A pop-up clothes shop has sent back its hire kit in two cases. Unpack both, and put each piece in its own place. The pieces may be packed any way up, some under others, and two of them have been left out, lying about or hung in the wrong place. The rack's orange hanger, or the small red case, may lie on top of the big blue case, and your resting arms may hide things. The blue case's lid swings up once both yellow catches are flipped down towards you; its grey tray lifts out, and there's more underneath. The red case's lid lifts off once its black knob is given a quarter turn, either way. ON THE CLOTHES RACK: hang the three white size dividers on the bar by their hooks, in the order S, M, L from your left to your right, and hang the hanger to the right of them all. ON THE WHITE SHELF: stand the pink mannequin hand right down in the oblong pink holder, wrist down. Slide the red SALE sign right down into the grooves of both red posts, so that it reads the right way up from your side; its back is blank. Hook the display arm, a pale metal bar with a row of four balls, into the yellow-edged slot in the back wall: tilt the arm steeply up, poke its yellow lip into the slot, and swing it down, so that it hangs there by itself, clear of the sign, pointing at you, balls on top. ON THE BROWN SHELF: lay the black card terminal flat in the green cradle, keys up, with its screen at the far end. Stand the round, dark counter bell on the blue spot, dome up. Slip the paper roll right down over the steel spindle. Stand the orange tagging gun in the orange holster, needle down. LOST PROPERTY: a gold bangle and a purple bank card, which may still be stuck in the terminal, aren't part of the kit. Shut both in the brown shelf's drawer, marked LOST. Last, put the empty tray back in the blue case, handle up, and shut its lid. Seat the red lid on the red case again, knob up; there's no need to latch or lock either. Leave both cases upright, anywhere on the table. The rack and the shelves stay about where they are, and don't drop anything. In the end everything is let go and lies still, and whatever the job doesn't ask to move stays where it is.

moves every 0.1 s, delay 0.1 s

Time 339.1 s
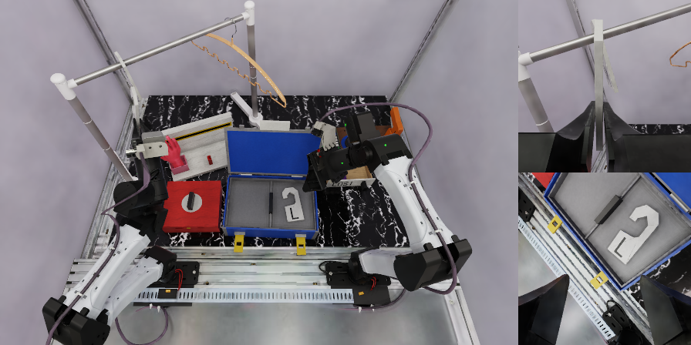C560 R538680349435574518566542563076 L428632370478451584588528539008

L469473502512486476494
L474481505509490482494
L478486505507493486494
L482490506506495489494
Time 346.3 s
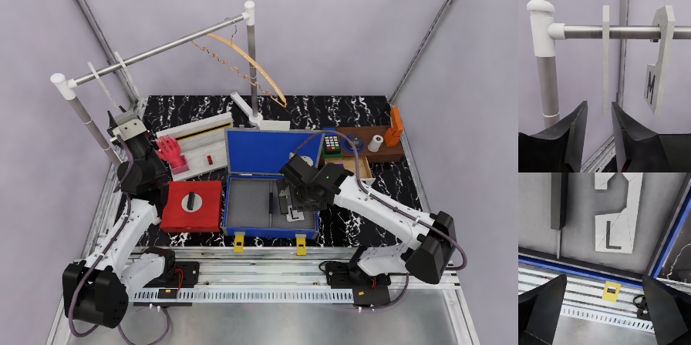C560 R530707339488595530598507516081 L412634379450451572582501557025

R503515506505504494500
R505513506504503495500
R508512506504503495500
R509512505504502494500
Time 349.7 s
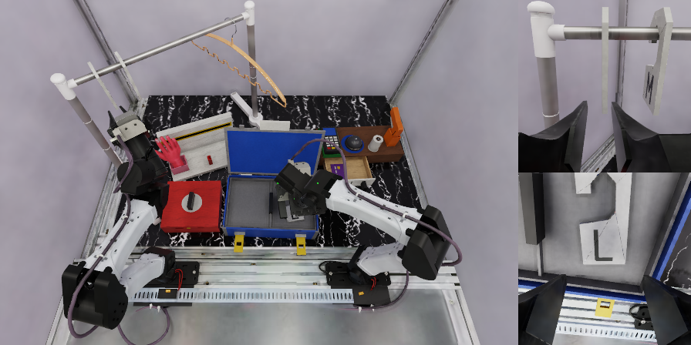C560 R532714341495594534599501513081 L412633378451451572582501557025

R497518503500500501500
R500520501
R501519501
R501518500
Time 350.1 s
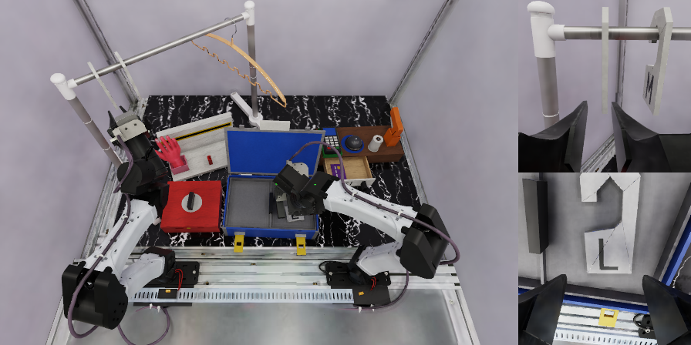C560 R531718341494594534599501513081 L412633378451451572582501557025

R501516501
R501514500
R503514500
R505515498499500499500
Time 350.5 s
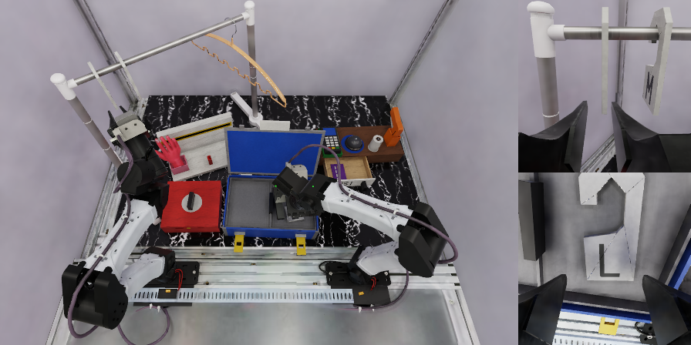C560 R530720342494594534599501514081 L412633378451451572582501557025

R506514497
R505511497
R504509498
R504507499
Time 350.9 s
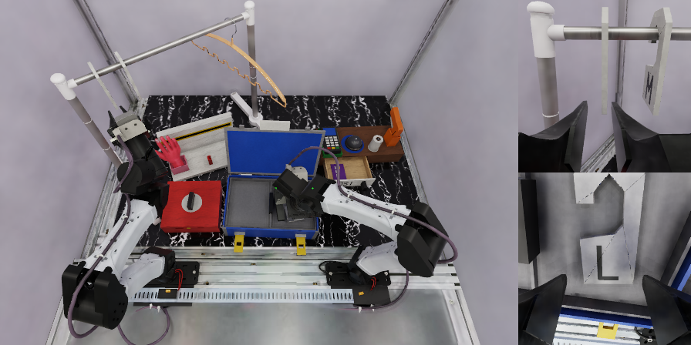C560 R531722341495594534599501513081 L412633378451451572582501557025

R504507499
R504507499
R504507498
R504506498
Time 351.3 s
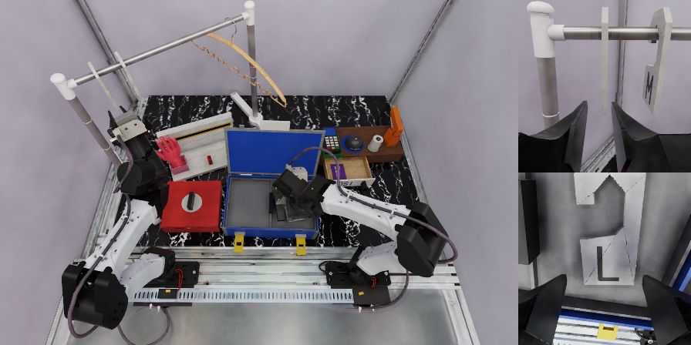C560 R531723341495594534599501513081 L412633378451451572582501557025

R502503499
hold
hold
hold
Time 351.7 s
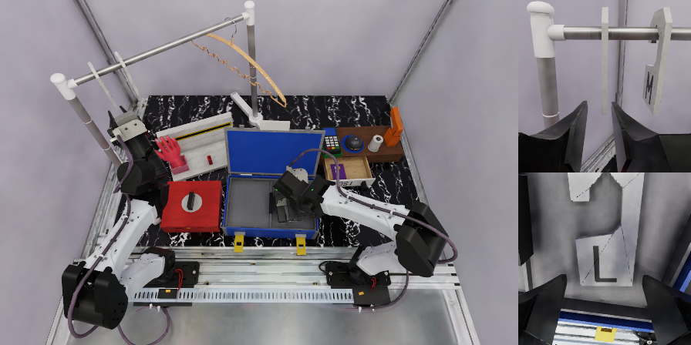C560 R531724341495594533599501514081 L412633378451451572582501557025

R501500500499499499461
R501500500499500499461
R501500501499500499472
R501500500500499499486
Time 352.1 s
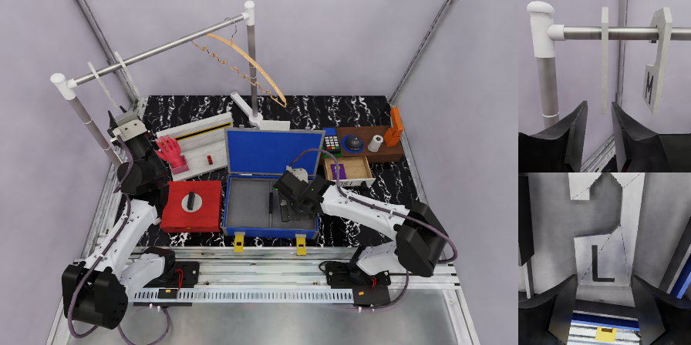C560 R531724341495594533599501513057 L412633378451451572582501557025

R501500500500499499486
R501500500500500499486
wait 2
R502500499499500499490
R504500497498500498490
R505494496498500497490
R506486496498500497490
R502481499499500499490
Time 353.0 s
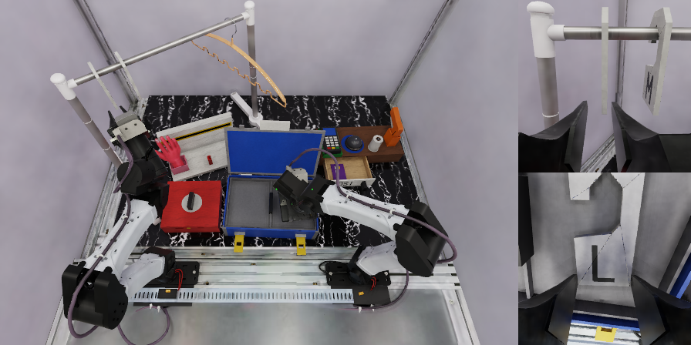C560 R532724340496595532599499514057 L412633378451451572582501557025

R498477502501500502490
R495481504503500503490
R495486503502500503490
R497489502502500503490
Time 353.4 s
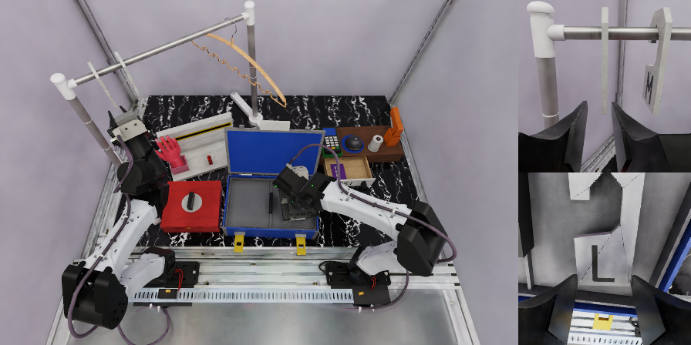C560 R533720340498595531599498514057 L412633378451451572582501557025

R496490502502500503490
R496490503503500503490
R495490503503500504490
R495491503503500504490
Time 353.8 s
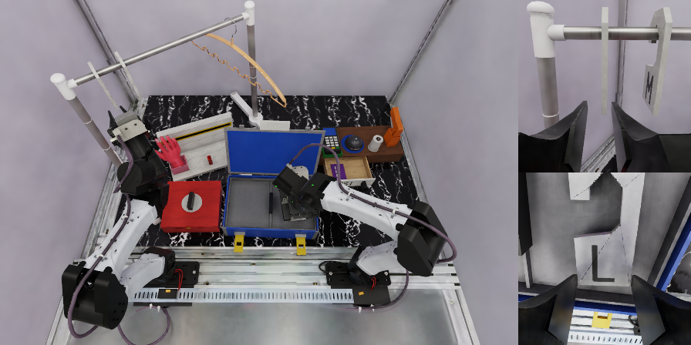C560 R533720340498595531599498514057 L412633378451451572582501557025

R496492503502500503490
R497494502502500502490
R498496502
hold
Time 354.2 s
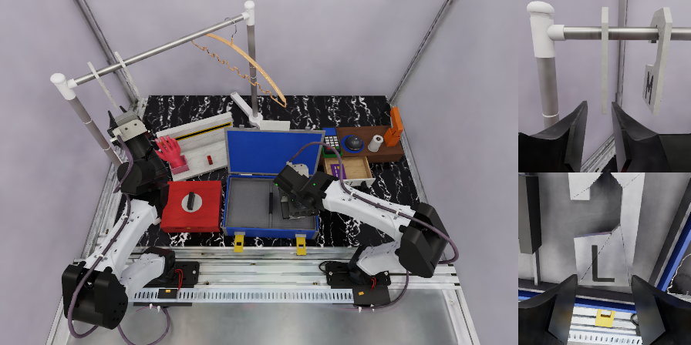C560 R532718341496595532599500514057 L412633378451451572582501557025

hold
hold
hold
R508498496499495497490 L505509504495505499513
R516494493499491494490 L510519508490509498513
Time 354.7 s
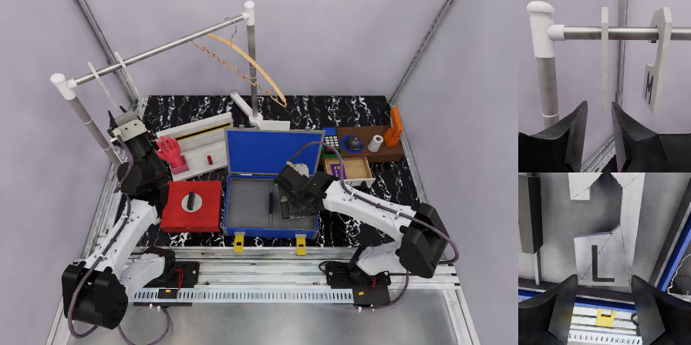C560 R532718341496594533599500514057 L412633378451451572582501557027

R523486492500485490490 L516527507486514496509
R528480493502482487490 L520532504484518493500
R523476498505481485490 L523533501482520490500
R518475502508481483490 L525535499481521488500
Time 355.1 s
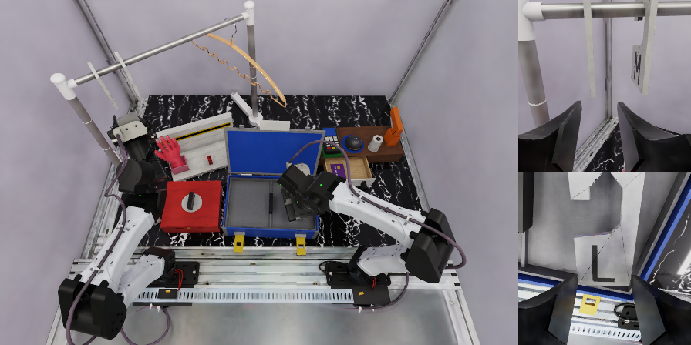C560 R537712339497594533596493529057 L417640379460463584589504545037

R508479507511483481490 L526534498480520486500
R499483508513484479490 L526528496481519484500
R491488511514485478490 L524519493483516482500
R486493514515487476490 L523516491484515480500
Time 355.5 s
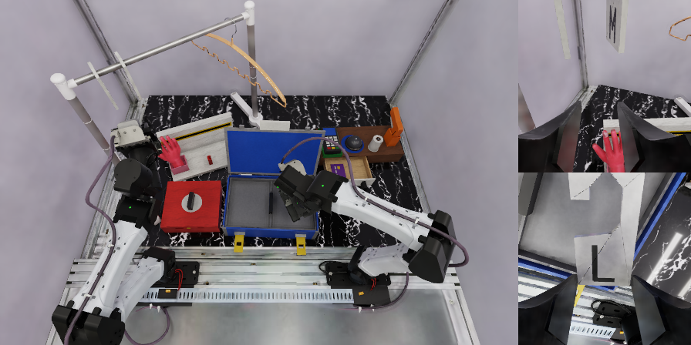C560 R535705340502590544587477544057 L424650377473484595596499527037

R484494515516487476490 L522514489484513479500
R483493516517487476490 L521512488484511479500
R482491516517487476490 L520510487484509479500
R482490517518487476490 L519509488483507479500
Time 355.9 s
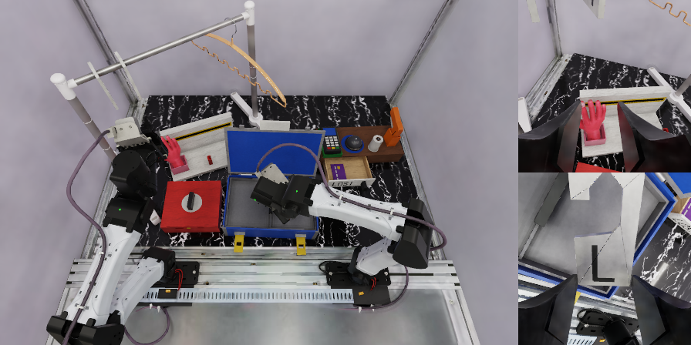C560 R528704342509584554575459551057 L429654375482502598598487518037

R482490517518487475490 L519510489482506478500
R482490516518487475490 L519510490482504478500
R480489516519487476490 L518510489482503478500
R479488516519486476490 L517508488483501479500
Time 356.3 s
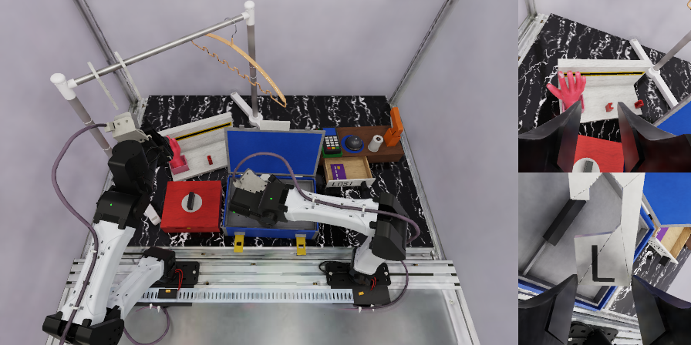C560 R519702345515572568557438554057 L436659372493526596594470515037

R479488516519486476490 L516505488483500479500
R478487516519486475490 L515504489483498479500
R476487516520486475490 L515503489483497479500
R474487515520485476490 L515504490483495480500
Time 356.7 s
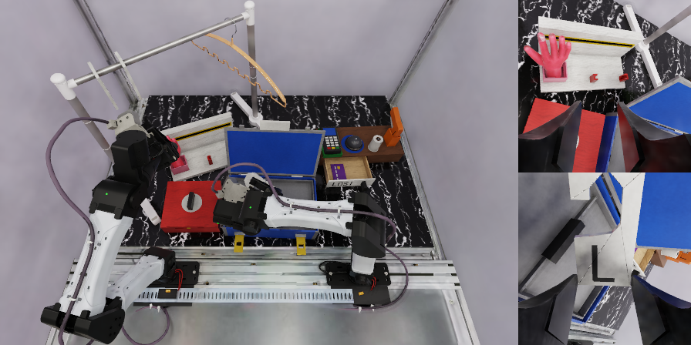C560 R511700348516559579536422551057 L441663369501545589587456521037

R472486514521485476490 L514503490483494481500
R469486514521485478490 L513503491483493481500
R465485515522486480490 L513502491482492482500
R463485514522486481490 L513502492482491482500
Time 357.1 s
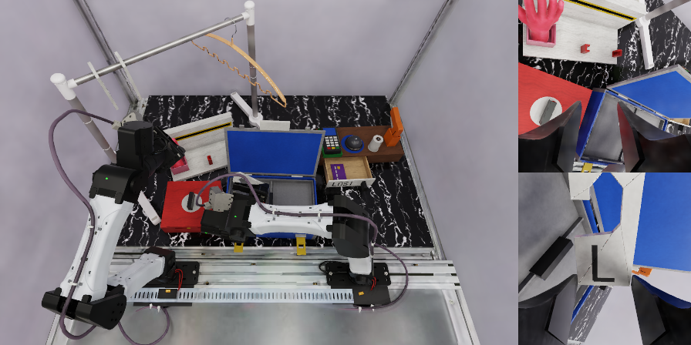C560 R503697351513545588512411543057 L446668367507562578578448535037

R463484513522486482490 L513501492482490483500
R463483511522487483490 L512502492482489484500
R469485509520489484490 L512502491482488485500
R475490507518491483490 L512500492482487485500
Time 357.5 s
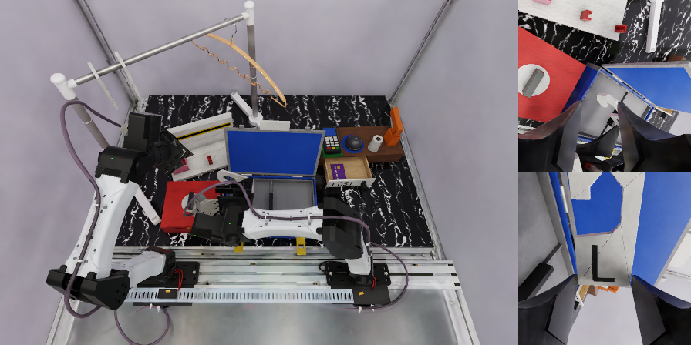C560 R492693355504529595495405530057 L451672366511577563566447553037

R480492505516493485490 L512501493482487486500
R483491504515494487490 L512502493481487487500
R486490502514495489490 L512503492481486488500
R488489501513496490490 L512502492481486488500
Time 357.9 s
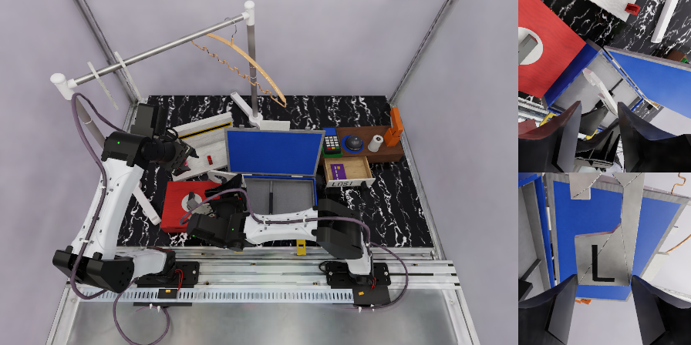C560 R486692357497519598478404518057 L455675364516587547553452570037

R490488501513496491490 L512502492481485489500
R491489500512496492490 L513503493480485490500
R492495500511496490490 L513503493480485492500
R492499500510496489490 L513503493480485493500
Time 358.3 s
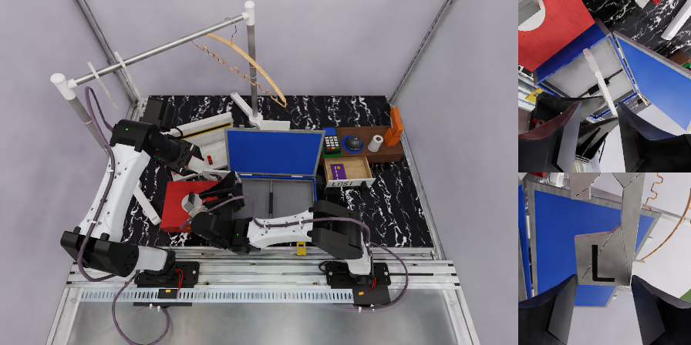C560 R482688358492509599469405506057 L459679363520593530539464585037

R494504500507497491490 L509500493486489495500
R496511500505498492490 L507498494487489496500
R498513500503498493490 L506498494489490497500
R498516500502498493490 L507498496489491497500
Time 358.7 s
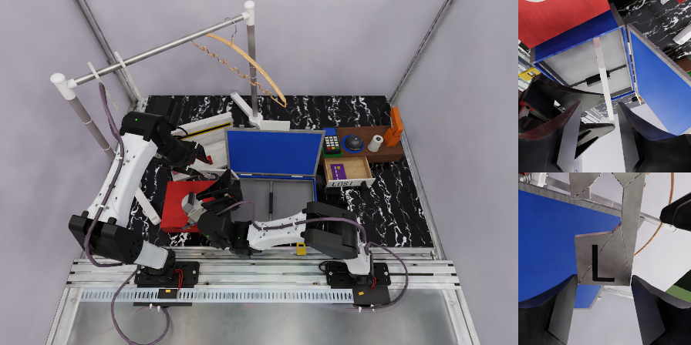C560 R481686359490503599463407499057 L461681362522596517528477593037

R499519500500499494490 L507500497489492498500
R499520499499499495490 L507500498490493498500
R500519499499499496490 L505498498493494499500
R500519499499499496490 L503497498495496500500
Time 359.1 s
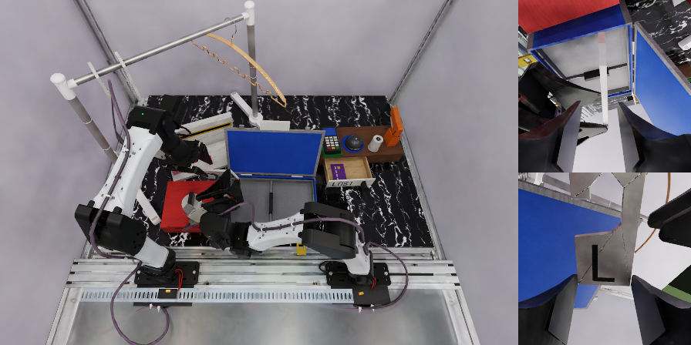C560 R481686359490503599460408499057 L464683362524597509521486597037

R500519500499499497490 L502496499497497500500
R500519500499499497490 L501495500
R500519500499499497490 L500495499
R500519499499499497490 L499494499
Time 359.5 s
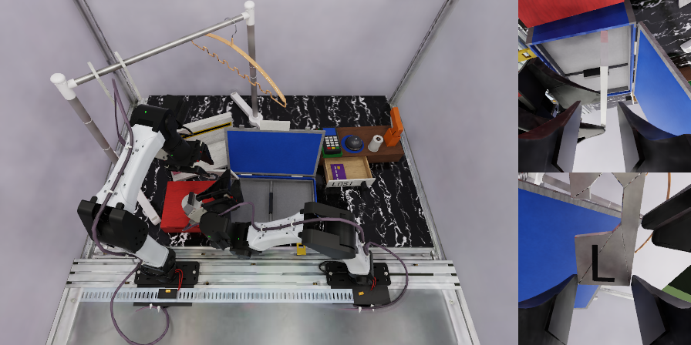C560 R481687359490503599460408499057 L465684362524597506519489597037

R499516499 L499493498
R499510500 L499494499
R499502500 L499495499
L499498499
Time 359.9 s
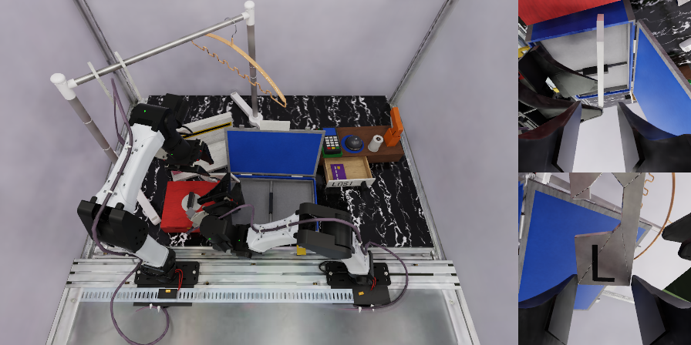C560 R481691359489504599456410499057 L465682362525597507519488597037

R500498500 L498500499
hold
hold
hold
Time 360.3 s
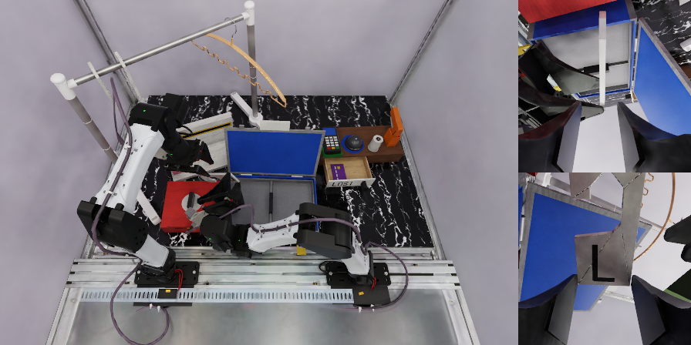C560 R481691359489504599458409499057 L465682362525597506519489598037

hold
L502506504502500501500
L505511508503499501500
L506515507
L506519506
L505518505
